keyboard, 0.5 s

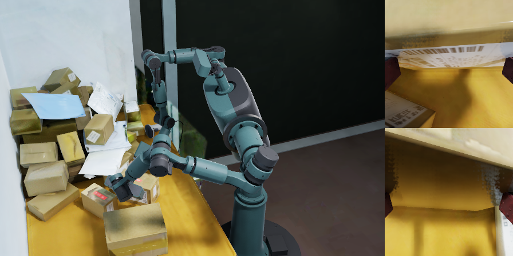R -231 1278 1476, -45 67 -59, -89 -34 31, 86. L -271 1273 1363, 5 81 59, 93 17 -31, 86. Base. Head 0 72. Camera 1350, 0 56 83, 100 0 0

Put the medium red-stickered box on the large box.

R> d1 r8 L> r9 w1
